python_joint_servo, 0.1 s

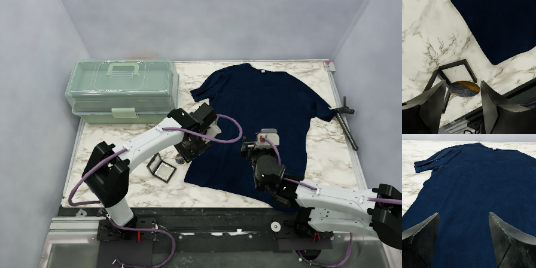R joints 60 60 22 31 59 6, 261 -138 179, 100 2 -8, 2 -100 1, 64. L joints -47 98 78 -61 -4 9, 235 101 105, 17 -5 -98, -80 -58 -11, 41. Camera -155 38 961, 49 0 -87, -1 -100 -1
right.servo_j([1.039, 1.041, 0.379, 0.540, 1.026, 0.096])
right.gripper.move(0.064)
left.servo_j([-0.817, 1.705, 1.369, -1.067, -0.075, 0.159])
left.gripper.move(0.041)

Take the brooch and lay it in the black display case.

right.servo_j([1.036, 1.038, 0.375, 0.558, 1.027, 0.098])
left.servo_j([-0.810, 1.649, 1.253, -1.061, -0.020, 0.426])
left.gripper.move(0.035)
